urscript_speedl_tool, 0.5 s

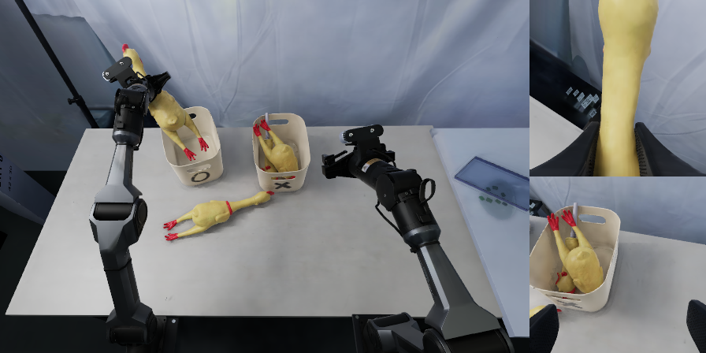R 182 602 449, -20 60 77, 97 0 25, 99. L -356 601 706, -18 52 84, 86 -34 39, 23. Camera 929, -2 84 54, 100 2 0

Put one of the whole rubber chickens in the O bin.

speedl(in_tool([0.000, 0.000, 0.000, 0.00, 0.00, 0.00]), a=5) # right
rq_move(0) # right
speedl(in_tool([0.026, -0.009, 0.011, 0.03, 0.09, -0.11]), a=5) # left
rq_move(255) # left
